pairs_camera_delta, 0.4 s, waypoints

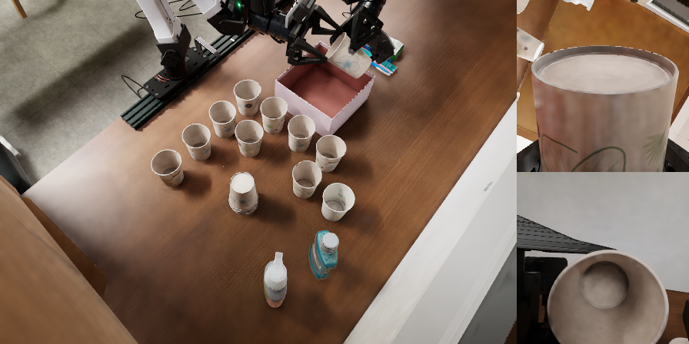R 158 -280 833, 89 42 -16, -45 79 -42, 92. L 191 -262 837, -45 80 -39, 41 -20 -89, 66. Camera 871, 0 -46 -89

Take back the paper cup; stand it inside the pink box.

R: position x=+7 y=+3 z=-7 rotation rx=-0.2 ry=+0.6 rz=+0.1 grip=+1 | L: position x=+0 y=-1 z=-2 rotation rx=-0.4 ry=+0.2 rz=-0.4 grip=-6
